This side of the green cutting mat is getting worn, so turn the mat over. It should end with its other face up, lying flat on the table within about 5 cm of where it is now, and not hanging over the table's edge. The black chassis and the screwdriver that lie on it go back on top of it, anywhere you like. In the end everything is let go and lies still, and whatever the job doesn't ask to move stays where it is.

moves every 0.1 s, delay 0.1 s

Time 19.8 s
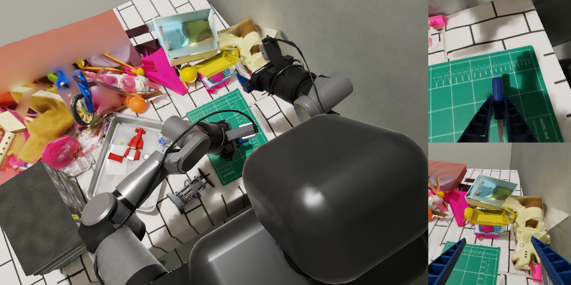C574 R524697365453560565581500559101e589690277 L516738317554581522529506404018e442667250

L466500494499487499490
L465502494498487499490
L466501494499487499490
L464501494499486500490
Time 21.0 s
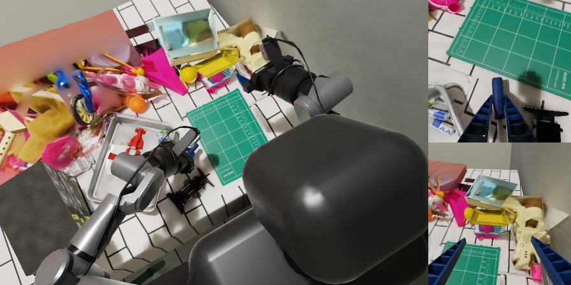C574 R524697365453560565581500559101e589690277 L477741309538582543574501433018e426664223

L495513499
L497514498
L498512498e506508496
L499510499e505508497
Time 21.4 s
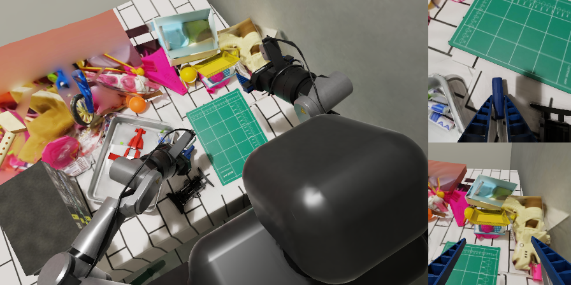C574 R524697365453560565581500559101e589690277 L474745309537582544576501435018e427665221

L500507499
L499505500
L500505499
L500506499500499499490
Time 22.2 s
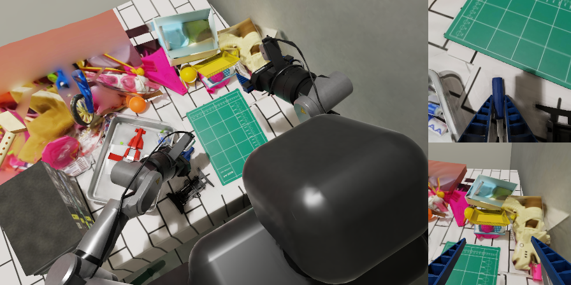C574 R524697365453560565581500559101e589690277 L473750309537582544577500436018e429668221

hold
hold
R494486502504499503500 L500501499500500500540
R488472505508498506500 L500501499500500500540
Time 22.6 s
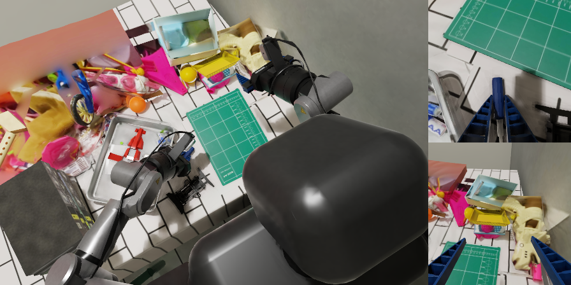C574 R523696365452559565581500559101e589690278 L474750309537582544577500436021e429668221

R489472504507498505500e513495512 L500501499500500500540
R487466506509499506500e515494516 L498482499500500501540
R482455507512497508500 L497464499500500501540
R481456506512497509500 L504468515501501500526
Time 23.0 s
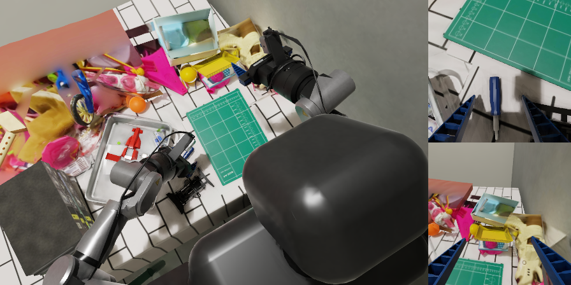C574 R518683368446546570580501561101e592689281 L474746308537582544577499436080e428667221

R485462506510498507500 L512482528500501498510
R486467505509498506500e499498511 L516488532
R486466505509498507500e499497511 L516492533500502499500
R487467505509498506500 L517497533500502498500
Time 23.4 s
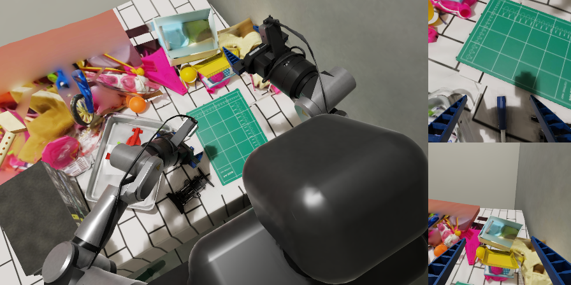C574 R512668370440530574578501563101e590688284 L478739318539581543576498435098e429665229

R486466505509498506500 L518499533
R491480502505499504500 L511499520
R492483502504499504500 L512499521499502499500
R490477504506498505500 L513502527499502498500
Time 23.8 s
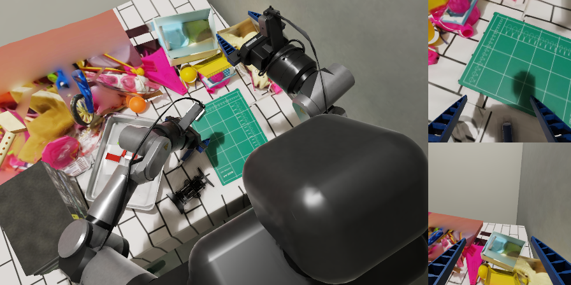C574 R508657371436518575576500565101e588688287 L483739329541581542575496434098e435667240

R488472505508498505500 L518499534500502497500e526502531
R493483503504499503500 L510499521
R497495501 L511502521
L512507524
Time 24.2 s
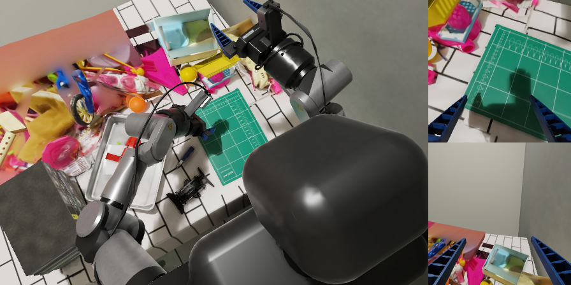C574 R504649373434509575575500566101e586687289 L488739338545580541574494433098e441667249

L515506525
L511505521
L506502512
L504504508
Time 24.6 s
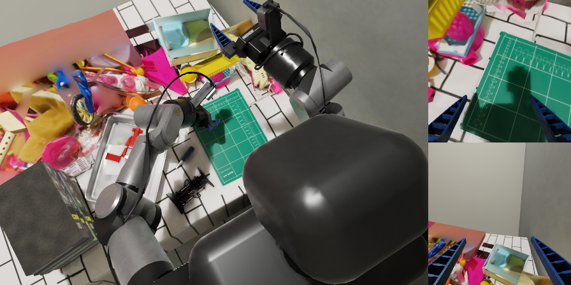C574 R504649373434509575575500566101e586687290 L492743347544580541573494432098e451667258

L502508507
L504508507
L504505506
L503504505
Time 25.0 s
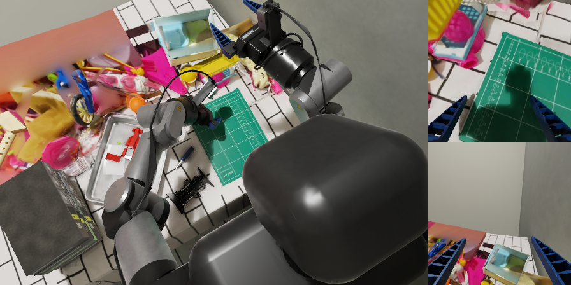C574 R504649373434509575575500566101e586687289 L493746349544580541573494432098e455666261

L503503504
L502503504
L502502504e506494508
L502502504e506494508
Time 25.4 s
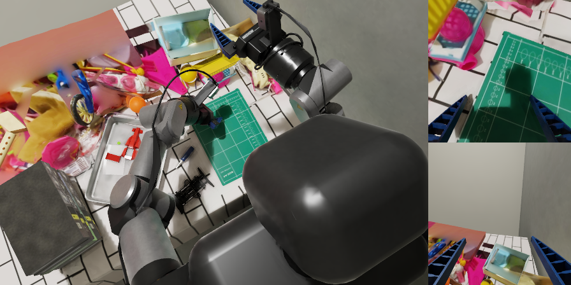C574 R504649373434509575575500566101e586687290 L494748350545580541574493433098e458666263

L500503503
L501502502
L502499502
L501498502
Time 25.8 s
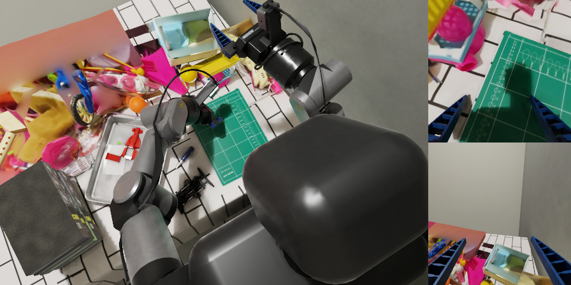C574 R504649373434509575575500566101e586687290 L494749351544580541574494433098e460665264

L501498501
hold
hold
hold
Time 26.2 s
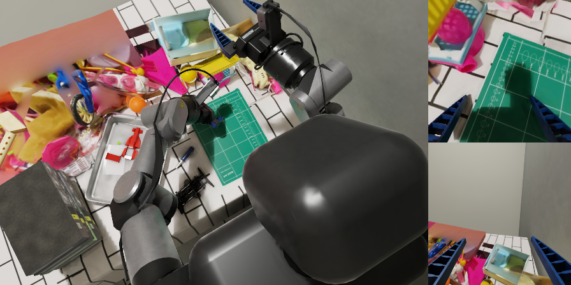C574 R504649373434509575575500566101e586687290 L494749351544580541573494432098e460665264

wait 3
L499501500
L500504501
L502506501
L505505500
L505503498
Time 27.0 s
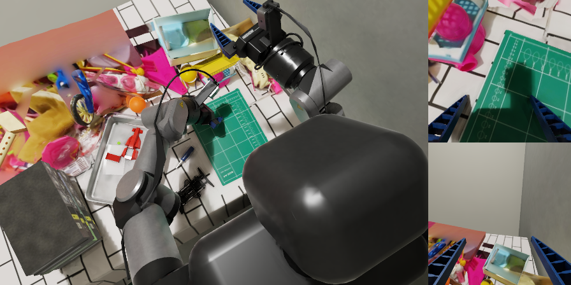C574 R504649373434509575575500566101e586687290 L494750352544580541574494433098e461665265

L505504496
L506505492
L505505489
L505505487e488502494
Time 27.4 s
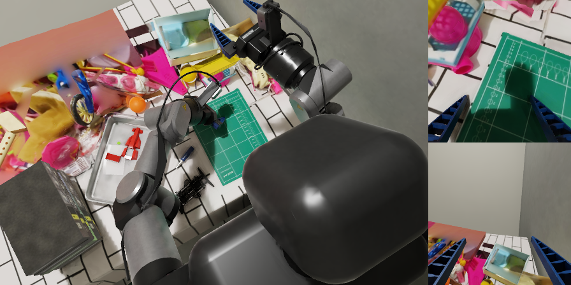C574 R504649373434509575575500566101e586687290 L496750351544579542574494433098e461666264

L504505486e487500494
L504505484
L504506485
L505506485
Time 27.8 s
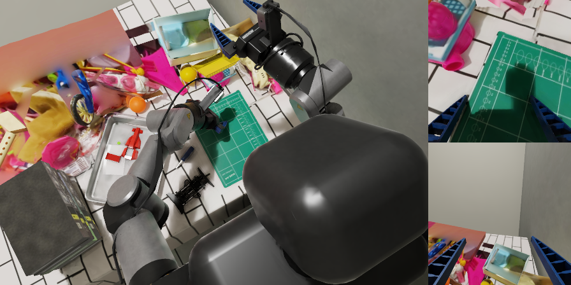C574 R504649373434509575575500566101e586687290 L498750347544579542574495433098e455666261

L505505484
L505506484
L504506485
L504506484
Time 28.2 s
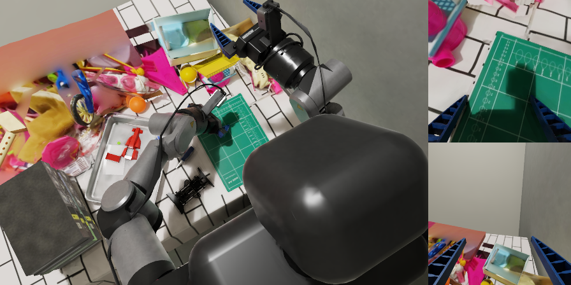C574 R504649373434509575575500566101e586687290 L500750344544579542574495433099e452667258

L505506484
L505506484
L505507484
L505508484
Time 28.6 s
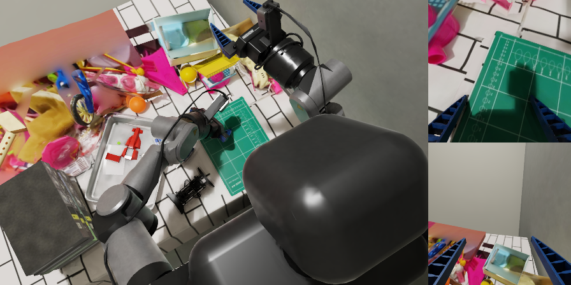C574 R504649373434509575575500566101e586687290 L502750340544579543574495433099e449668255

L505507483
L505507482
L504507482
L504507482
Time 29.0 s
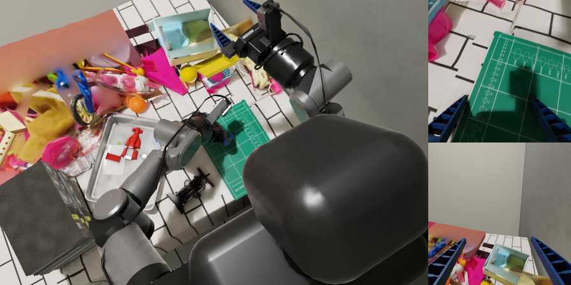C574 R504649373434509575575500566101e586687290 L504750336544579543574495433099e447669253

L504507482
L504508482
L504508482
L504507482497501500500
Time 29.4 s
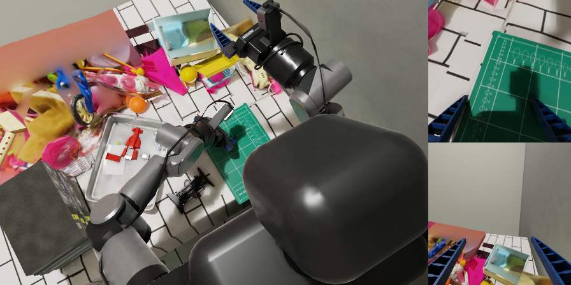C574 R504649373434509575575500566101e586687290 L506750333545579543574495433099e446670250

L504508482497501500500
L504508482
L504508481
L504508480
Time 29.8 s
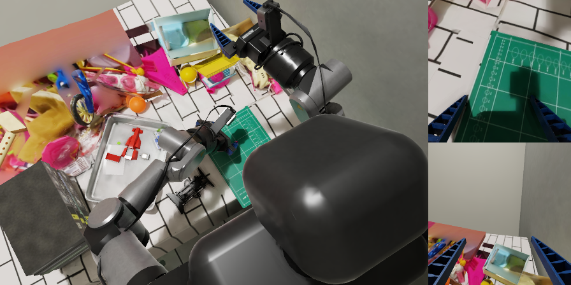C574 R504649373434509575575500566101e586687290 L508750329545578543573495432099e445671248

L504508481
L504508481
L503508480
L503508480
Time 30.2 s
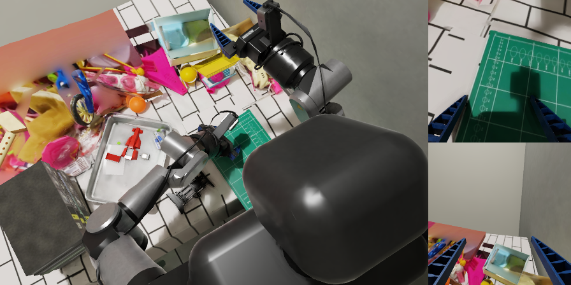C574 R504649373434509575575500566101e586687290 L509750325545578543573495432099e444672245

L503508482
L502508485
L502508486
L501508485
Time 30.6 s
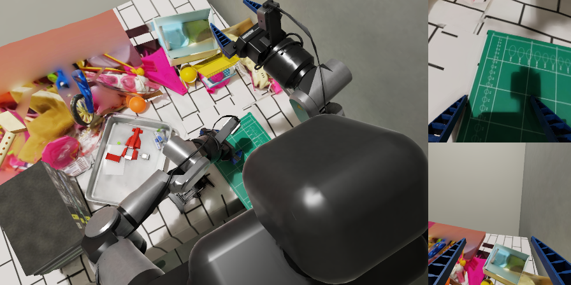C574 R504649373434509575575500566101e586687290 L511750322545578543573495432099e443673243

L501508485
L501508487
L501508487
L501508486
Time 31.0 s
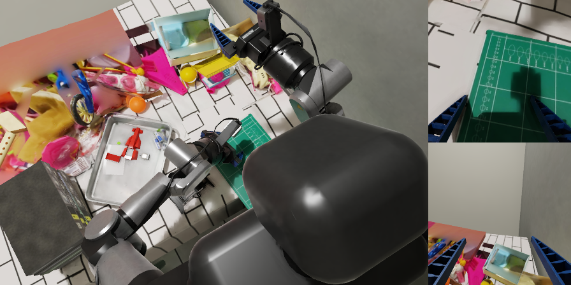C574 R504649373434509575575500566101e586687290 L512750320545578543573495432099e443673242

L501508486
L500508488497500500500
L500508490497500500500
L499508491
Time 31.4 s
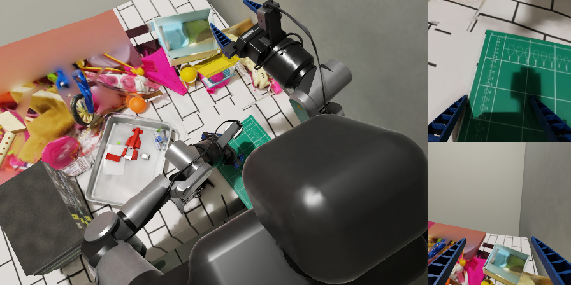C574 R504649373434509575575500566101e586687290 L512750318546578543573495432099e442673240

L499508491
L500500500500500500500
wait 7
L496482499498498496463
L492464498497495493463
L489459495498492490477
L491465487497492488495
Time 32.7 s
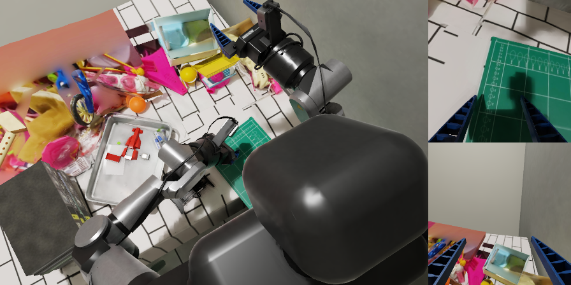C574 R504649373434509575575500566101e586687290 L510742317549576542576487436066e438671238

L493480484495490486500
L496489487495489484500
L497494484495489484500
L496494482495489485500
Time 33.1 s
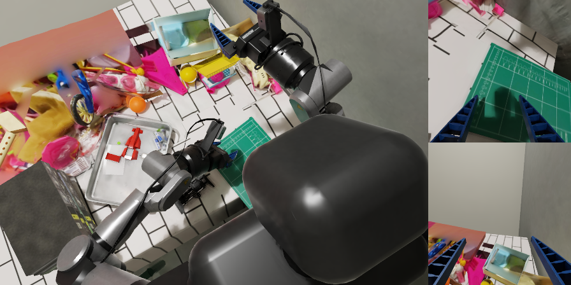C574 R504649373434509575575500566101e586687290 L508734311558568545579467448063e432670227

L497494480495489484500
L496495479495489484500
L495496479495490485500
L495495479495490485500e501501466
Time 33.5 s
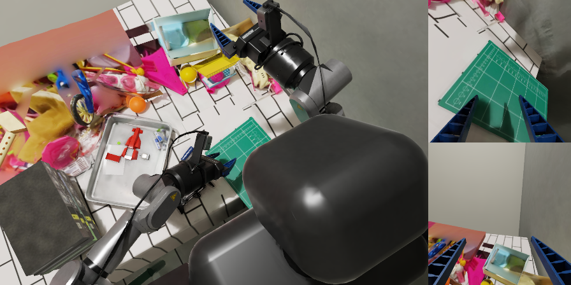C574 R504649373434509575575500566101e586687290 L507732302565557551576446463063e430670214

L496495480494489484500e504503465
L496496480494488484500
L496497481494488485500
L497497481494488484500
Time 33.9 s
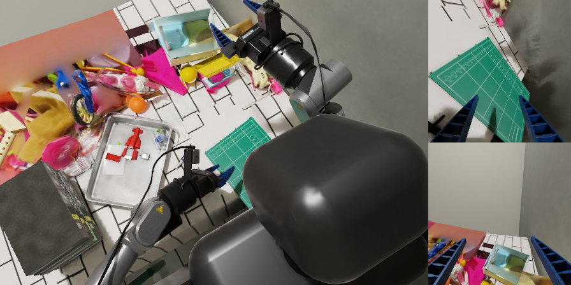C574 R504649373434509575575500566101e586687290 L506730293569546557566428479063e433671201

L498497482495489484500
L498499482494489484500
L499501481493488486500
L500502478492488487500
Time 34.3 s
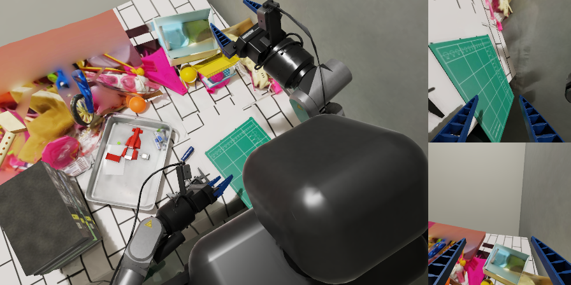C574 R504649373434509575575500566101e586687290 L506729285568535564550414493063e440672187

L504503472489491493500
L507505468486493498500
L507505473489496500500
L510508473489496500500
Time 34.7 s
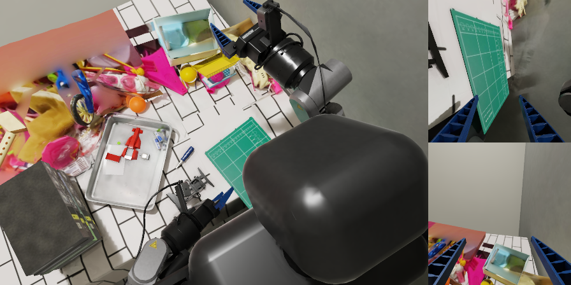C574 R504649373434509575575500566101e586687290 L508731274563539567541410514063e441668178

L512511472487494500500
L513508476489496500500
L514512480490497501500e467490546
L516518481489497501500
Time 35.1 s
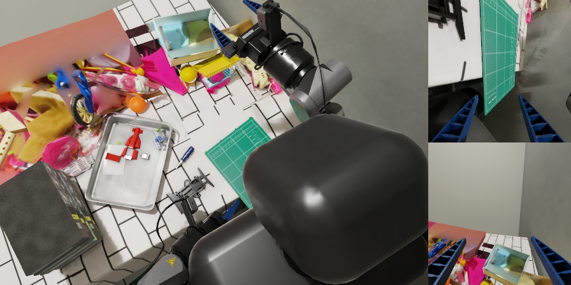C574 R504649373434509575575500566101e586687290 L513736264558550564538414533063e434663182

L518524493492499500500
L518524510
L514524517
L510518513
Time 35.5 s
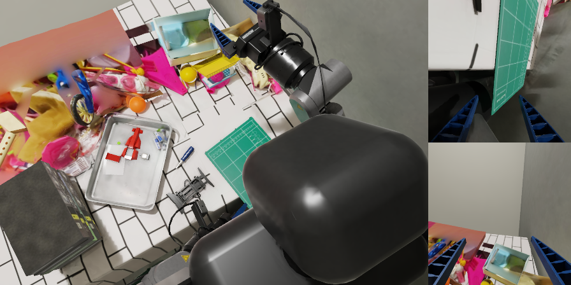C574 R504649373434509575575500566101e586687290 L520745263557556560537417541063e431667195

L509512512
L508509512
L508507511
L505506509
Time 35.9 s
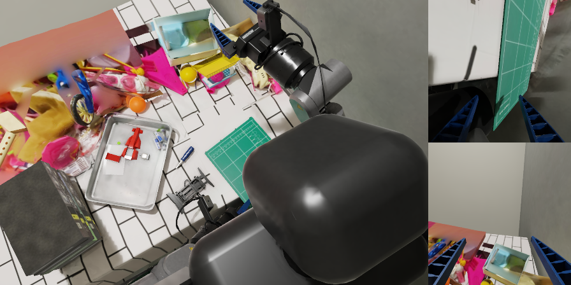C574 R504649373434509575575500566101e586687290 L524750267557556560537417541063e435673199

L504505508
L503505507
L503504506
L502503505
